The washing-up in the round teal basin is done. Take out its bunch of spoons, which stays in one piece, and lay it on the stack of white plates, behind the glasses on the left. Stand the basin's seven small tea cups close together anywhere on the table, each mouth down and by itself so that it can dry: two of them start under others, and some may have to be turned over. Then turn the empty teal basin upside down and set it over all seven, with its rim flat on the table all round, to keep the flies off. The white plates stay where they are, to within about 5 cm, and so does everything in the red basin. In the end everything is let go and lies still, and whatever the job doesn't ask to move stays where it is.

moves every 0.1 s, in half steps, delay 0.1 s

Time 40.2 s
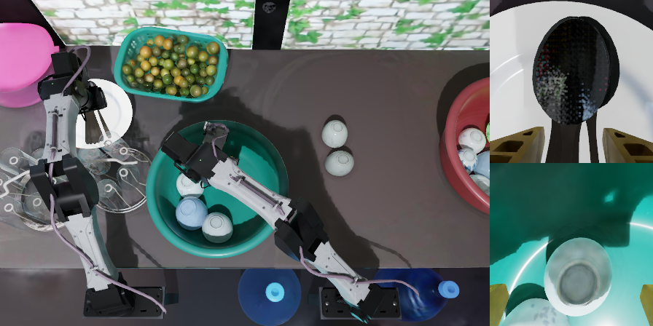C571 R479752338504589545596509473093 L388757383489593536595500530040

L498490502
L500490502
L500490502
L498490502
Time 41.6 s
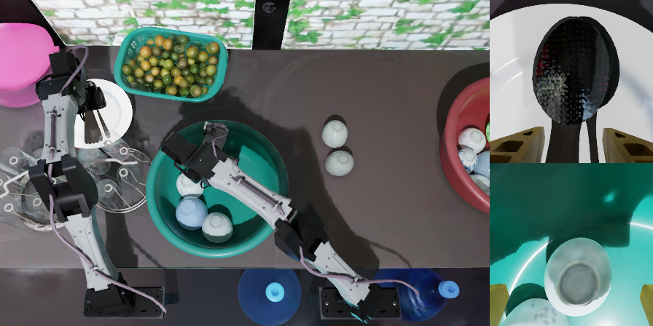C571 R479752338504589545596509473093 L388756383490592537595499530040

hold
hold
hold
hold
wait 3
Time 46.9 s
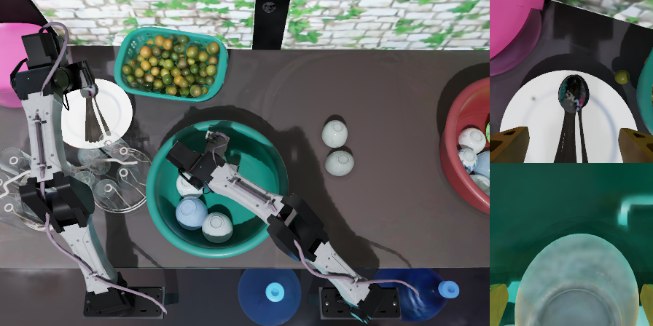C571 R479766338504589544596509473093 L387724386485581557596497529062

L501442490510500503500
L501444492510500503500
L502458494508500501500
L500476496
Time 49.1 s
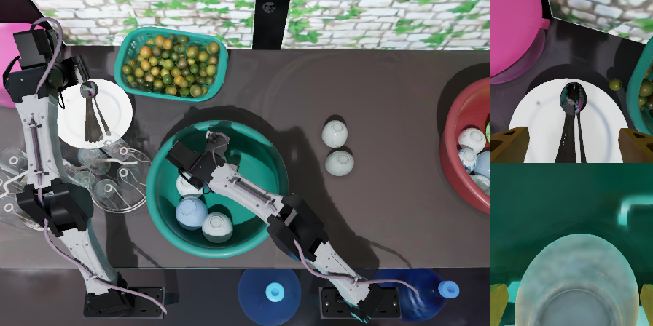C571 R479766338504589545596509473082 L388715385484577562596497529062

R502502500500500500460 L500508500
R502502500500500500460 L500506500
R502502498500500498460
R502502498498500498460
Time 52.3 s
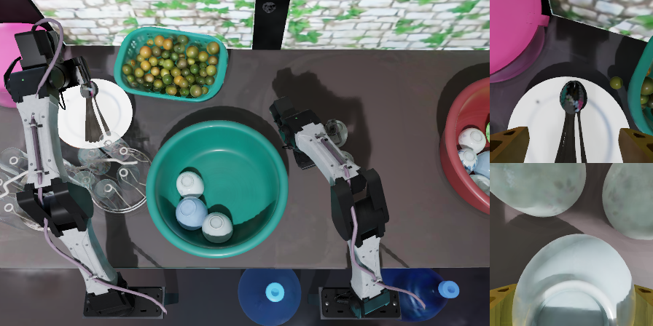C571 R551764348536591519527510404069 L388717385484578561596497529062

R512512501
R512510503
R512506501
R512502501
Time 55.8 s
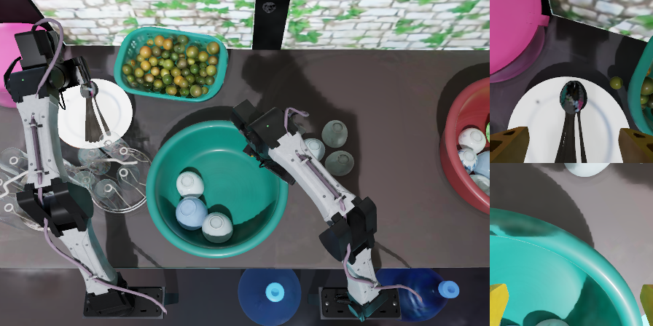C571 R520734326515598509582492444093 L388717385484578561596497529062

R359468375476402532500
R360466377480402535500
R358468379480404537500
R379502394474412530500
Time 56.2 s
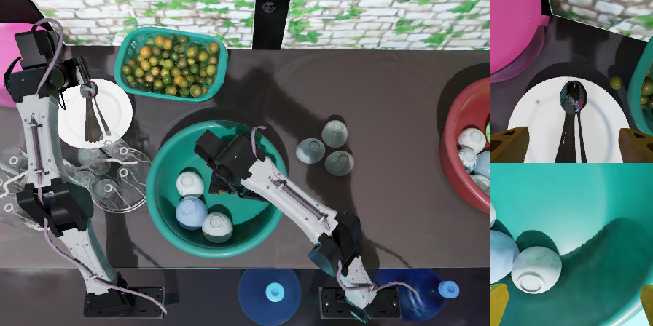C571 R498732307501600501599499490093 L388717385484578561596497529062

R396536409467420522500
R432578436469436514500
R457600457473452512500
R480588467481468509500
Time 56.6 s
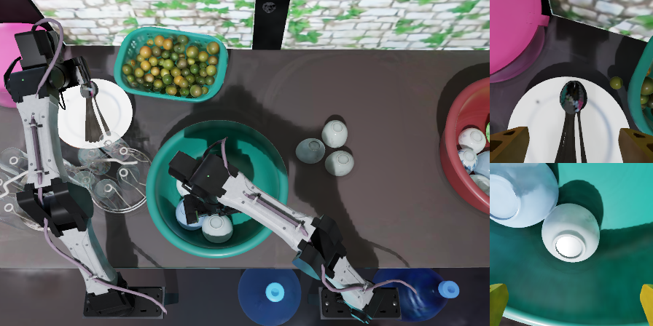C571 R482741297494599488597509525093 L388717385484578561596497529062

R492576470484478505500
R494542476488486505500
R497516478490490505500
R493502482492492505500
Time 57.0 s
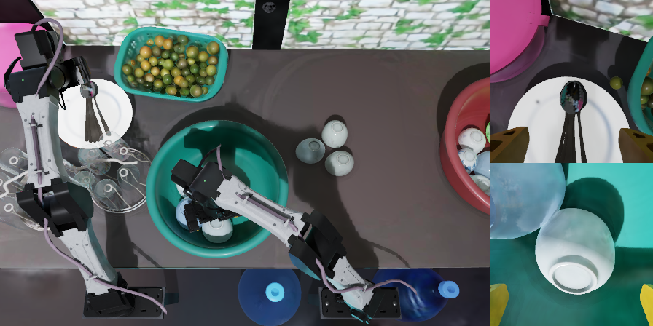C571 R481753295494598483594512532093 L388717385484578561596497529062

R493498482492492505500
R493496484494494504500
R491496485494494504500
R495498488494496504500
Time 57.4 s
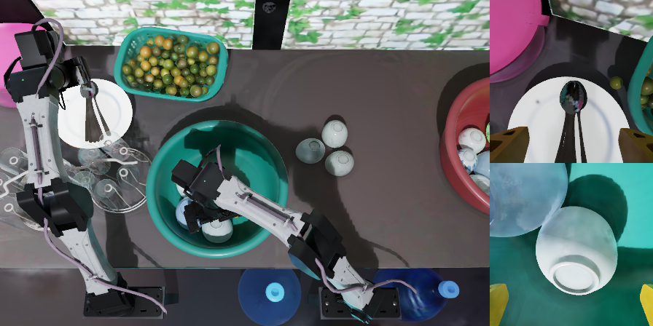C571 R481753294493598481593513534093 L388717385484578561596497529062

R495498490
R497498492
R500500496
R500500498
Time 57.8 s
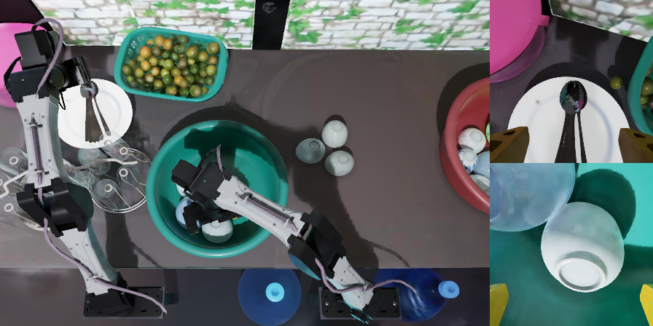C571 R480753293492597479593515534093 L388717385484578561596497529062

hold
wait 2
R500516498
R500534496
R502554494
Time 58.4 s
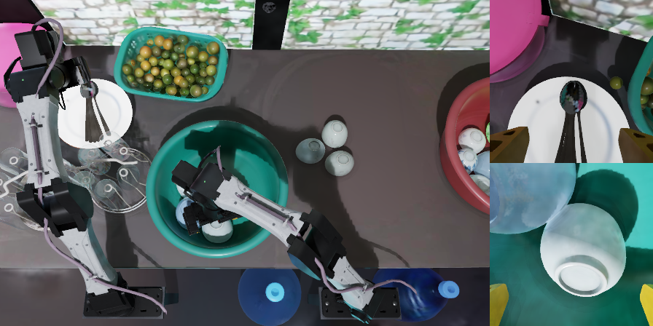C571 R480755293492597479593515535093 L388717385484578561596497529062

R502562496
R502556498
R502548498
R502532498
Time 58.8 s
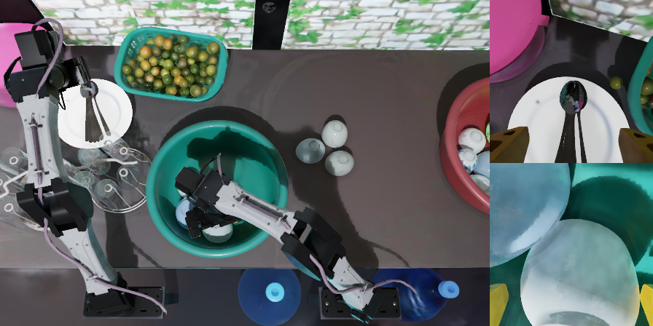C571 R480764293491597479592516535093 L388717385484578561596497529062

R504522498
R502514500
R502512500
R500512500
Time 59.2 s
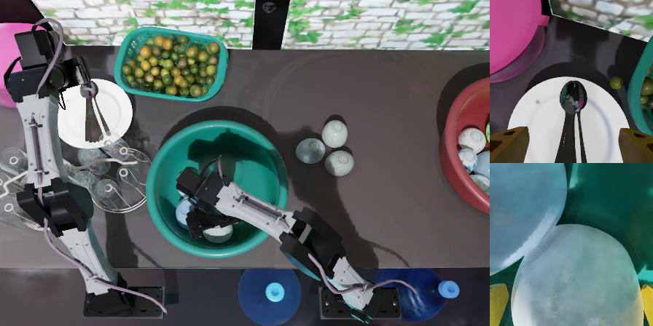C571 R480766292491597479592516535093 L388717385484578561596497529062

R500512500
R500512500
R500508500
hold
hold
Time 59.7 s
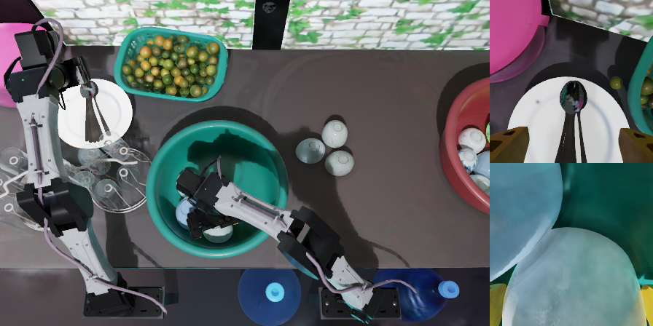C571 R481767292492597479592515535093 L388717385484578561596497529062

hold
R500500502500500500460
R500500502500500500460
R500500500500500500460
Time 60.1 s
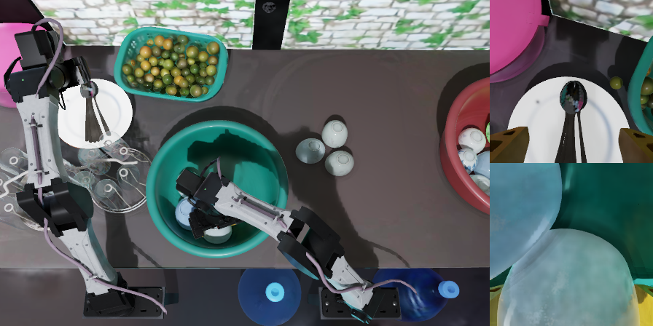C571 R480767292492597479592516535080 L388717385484578561596497529062

R500500502502500500460
R500500502500500500460
R500480502
R500460502
R496422502
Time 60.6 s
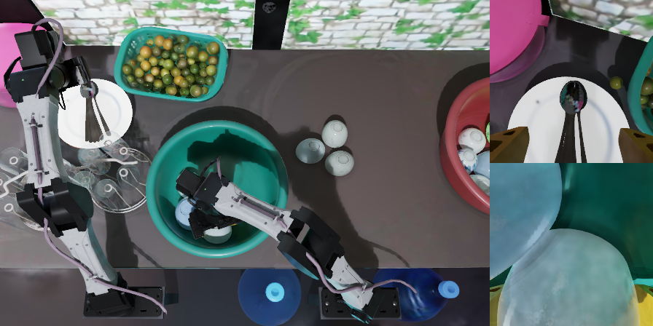C571 R481767292493597478593515535081 L388717385484578561596497529062

R487388509504500506490
R481358513507502510490
R483342513509504511490
R493346516511510517490
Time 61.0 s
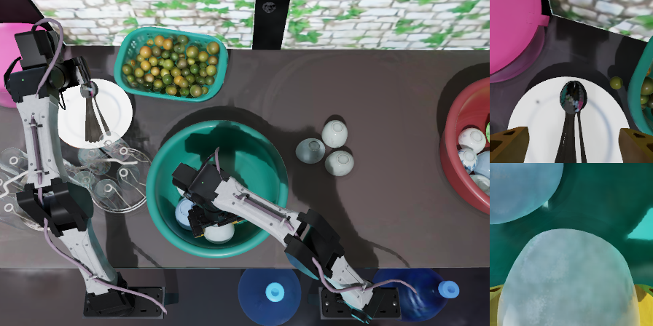C571 R482752291496597476593512535081 L388717385484578561596497529062

R503358522514516523490
R547392537509528517490
R580398553507538514490
R619414572505552508490
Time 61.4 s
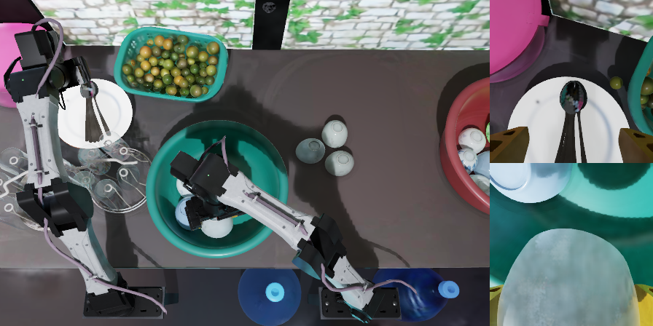C571 R484737294490597479595515528081 L388717385484578561596497529062

R639440575500558500490
R645464571498562498490
R643472569498562498490
R643470569502564502490
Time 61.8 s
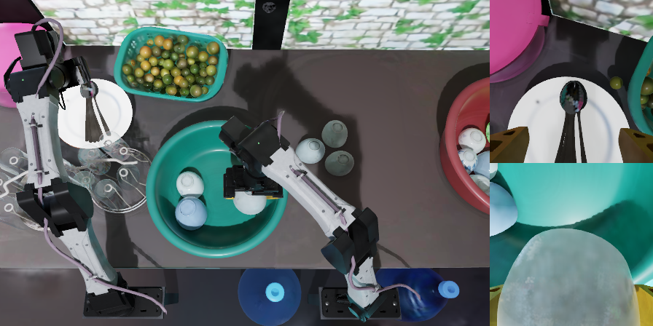C571 R507732307487597481599513497081 L388717385484578561596497529062

R639466573506564504490
R639464571508564503490
R639468571508564503490
R639476569508564501490
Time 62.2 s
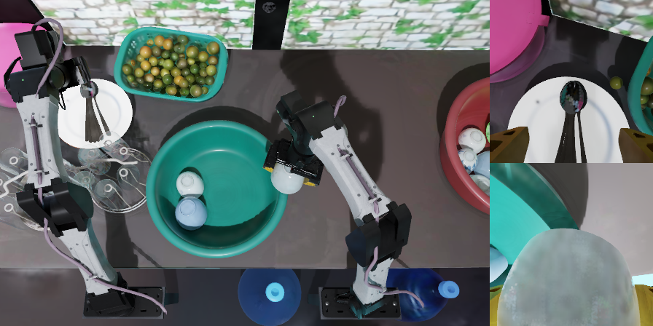C571 R532731321482597485592511462081 L388717385484578561596497529062

R639484569508564501490
R635498567506560502490
R633512567506558502490
R631530569502556500490
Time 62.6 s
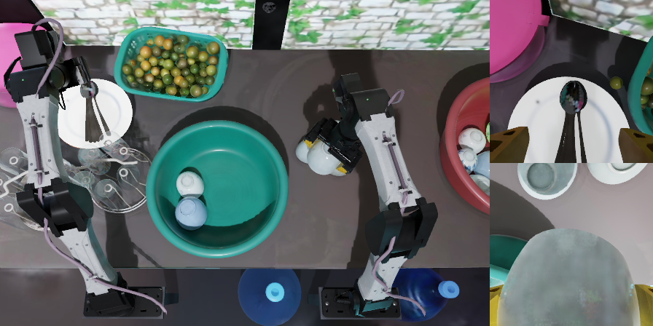C571 R555732333478597495573513433081 L388717385484578561596497529062

R629542572500554500490
R627542574500550500490
R625532578506548500490
R605538567510540499490
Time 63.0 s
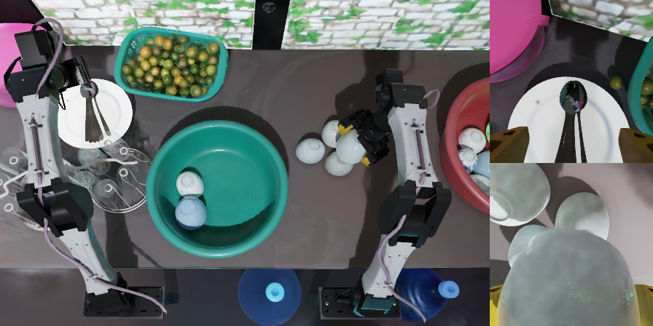C571 R577742343477597497551509415081 L388717385484578561596497529062

R584548555510532499490
R548562533506518500490
R523578515502510500490
R510578497496506500490
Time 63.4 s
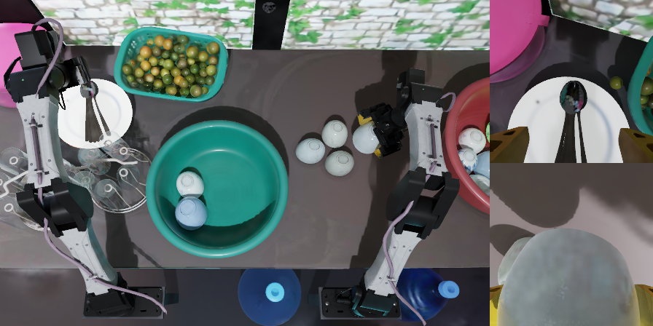C571 R590753352479597507538514409081 L388717385484578561596497529062

R505572490494504500490
R505552492
R506536494
R508520495
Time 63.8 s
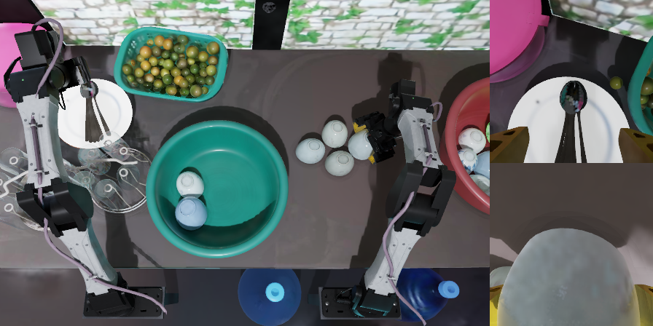C571 R590765352478598505537513408081 L388717385484578561596497529062

R508514495
R508508495
R506504496
R508502497
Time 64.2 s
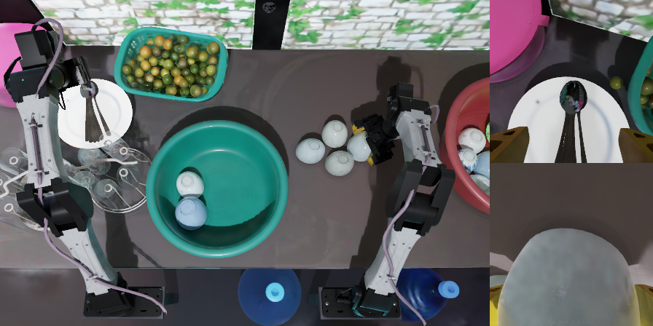C571 R590768351478597505537513408081 L388717385484578561596497529062

R508500497
R508500497
R508500497
R508498497
R506498500
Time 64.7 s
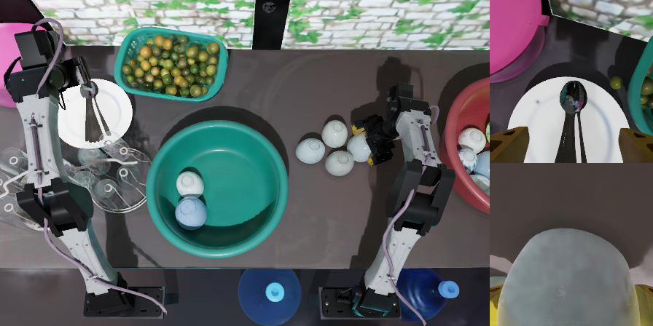C571 R590768351478598505537513408081 L388717385484578561596497529062

R504498500
hold
hold
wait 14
R500496500500500500514
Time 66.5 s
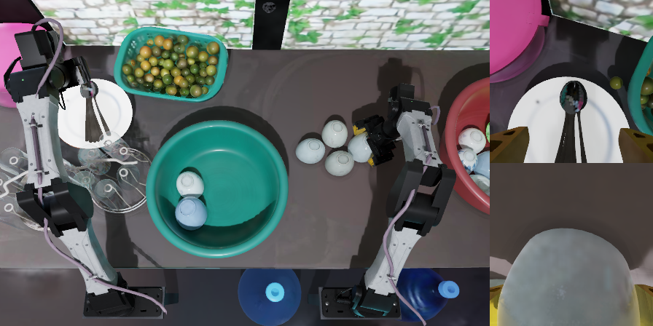C571 R591768351478598505536512408081 L388717385484578561596497529062

R500496500500500500514
R500498502500500500512
R500498502
hold
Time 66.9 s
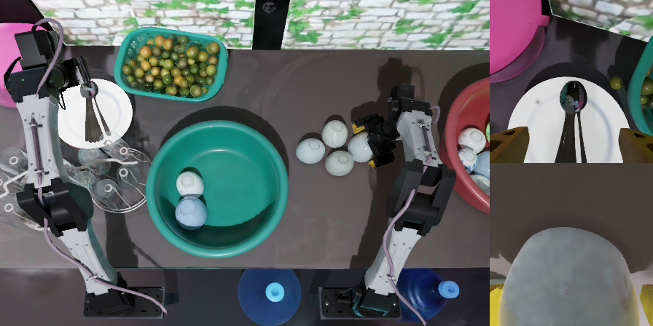C571 R591768351478598505536512408093 L388717385484578561596497529062

hold
R500480504
R502462506
R501426514
R501400520508500499500
R479390511510498499500
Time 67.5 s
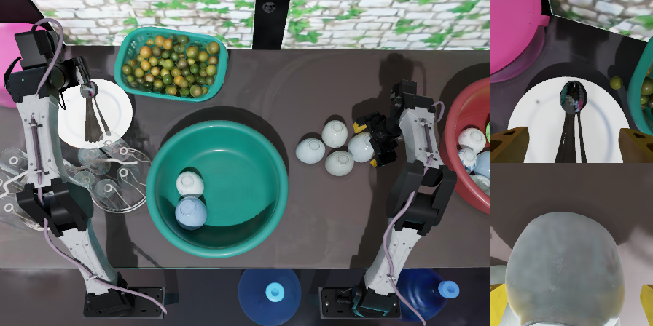C571 R590762350478597501536510407093 L388717385484578561596497529062

R456388499510496497500
R414394480510492497500
R376400472512488497500
R353410458508484497500
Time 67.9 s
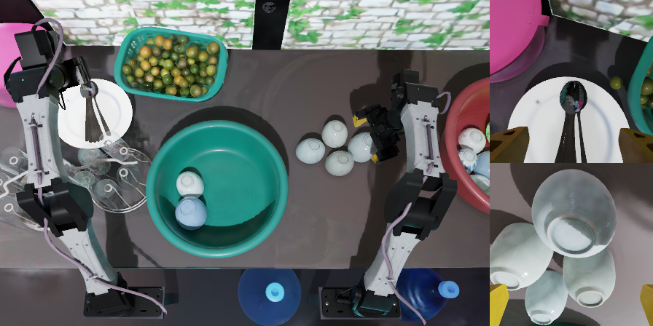C571 R583748348478598503538511408093 L388717385484578561596497529062

R350430438500484498500
R353448434498484498500
R355454431496484496500
R355462431498482496500
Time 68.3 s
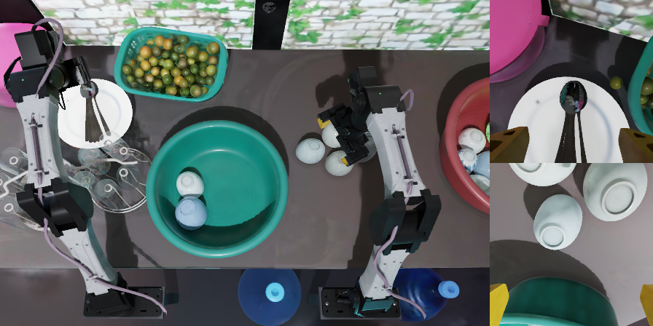C571 R557735340478597503549514414093 L388717385484578561596497529062

R355470433500482496500
R353478436502482498500
R353484436502482498500
R354484438504482500500
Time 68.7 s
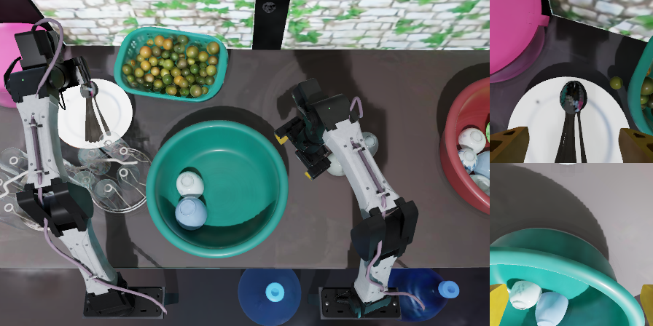C571 R531732329479598497561511422093 L388717385484578561596497529062

R350484442506482500500
R350498446504484500500
R348518446500486496500
R352540446496490494500
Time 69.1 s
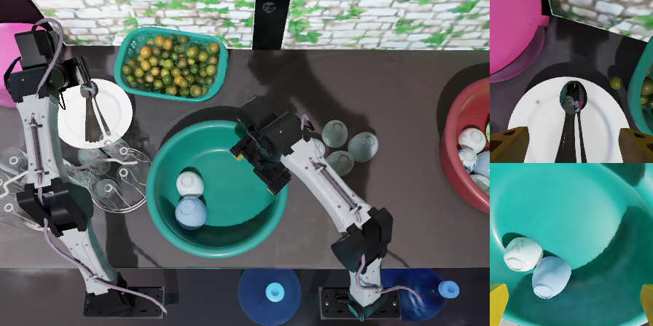C571 R505729318477597498571515431093 L388717385484578561596497529062

R352550446498492496500
R356554445500494498500
R356556445502496502500
R379564454
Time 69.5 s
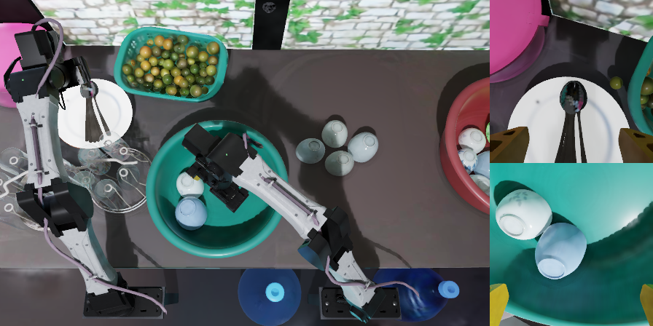C571 R480735309478597495576514437093 L388717385484578561596497529062

R399574465502500502500
R439576484502502498500
R468572494499502492500
R490554497497502490500
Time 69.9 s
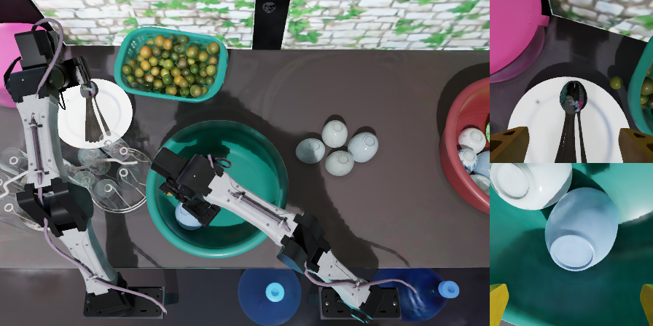C571 R465745303476597495577516438093 L388717385484578561596497529062

R494542496499502492500
R494526496
R494520496
R498522494500498494500
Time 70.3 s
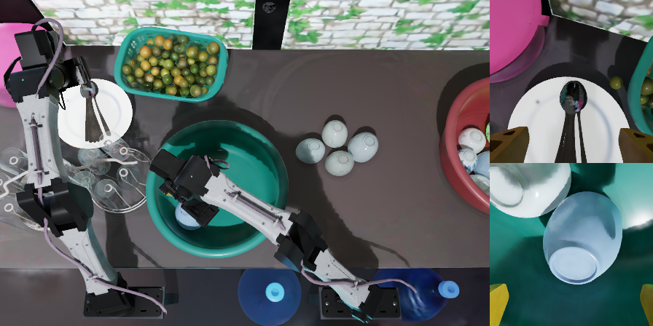C571 R465748303477597495576515437093 L388717385484578561596497529062

R498522494500498494500
R496520494
R496516494
R496504498
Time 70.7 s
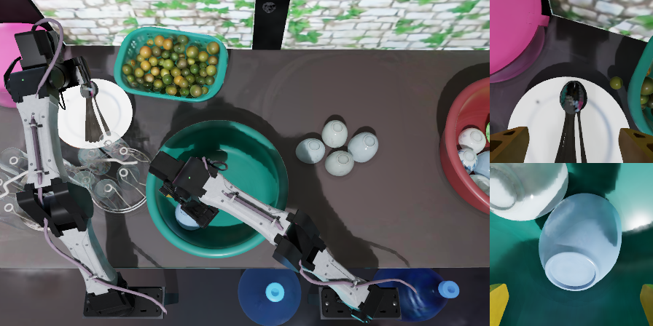C571 R464751303479598495577513437093 L388717385484578561596497529062

R498494502
R498490504
R500492502
R500492502
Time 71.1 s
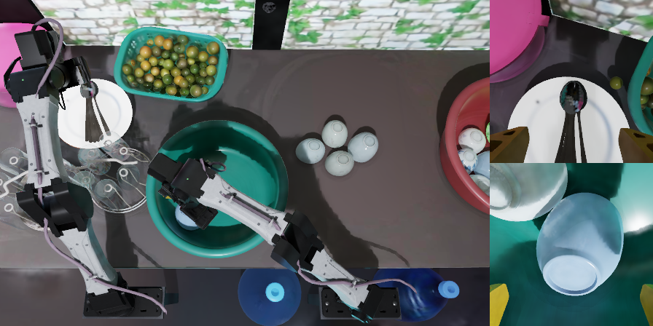C571 R464752303480598495577513437093 L388717385484578561596497529062

R500494502
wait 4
R502510500
R502522500
R508544495
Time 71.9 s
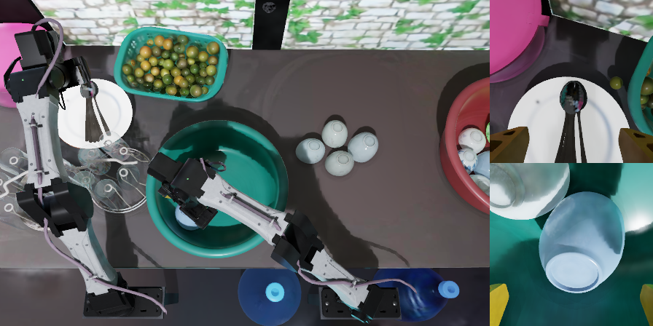C571 R463752303479598495577513437093 L388717385484578561596497529062

R512554493
R512548493
R510536495
R508520497
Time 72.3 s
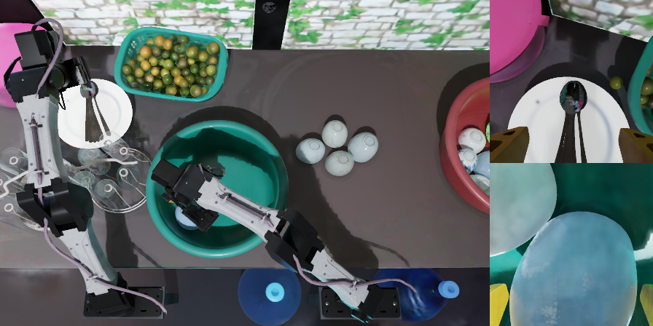C571 R464765303481598494577511437093 L388717385484578561596497529062

R508510497
R506496498
R506486498
R504482498
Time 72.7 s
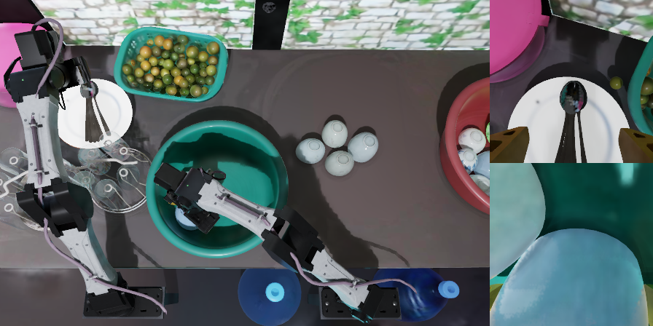C571 R464769302481598494577510437093 L388717385484578561596497529062

R504482498
R504480498
R504480498
R504482500
R502488500
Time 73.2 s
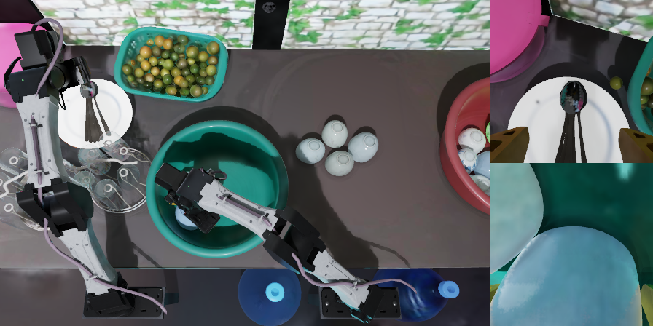C571 R464768302481598494577511437093 L388717385484578561596497529062

hold
hold
R502504500
hold
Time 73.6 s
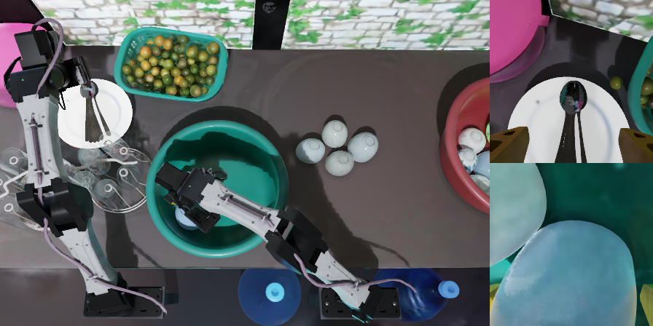C571 R465767302480598495577512437093 L388717385484578561596497529062

hold
R500502500500500500460
R500502500500500500460
R502502500500500500460
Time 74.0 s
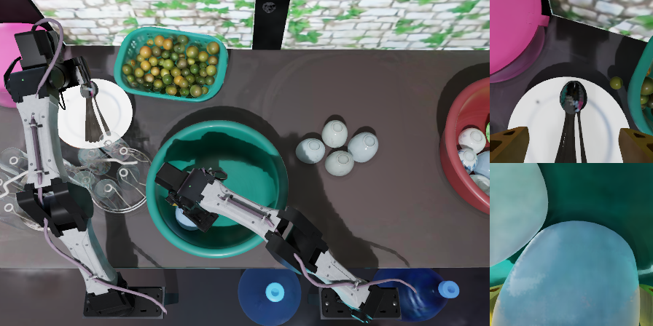C571 R464767302480598495577513437082 L388716385484578561596497529062

R500502500500500500460
R500502500500500498460
R498482500
R494462502
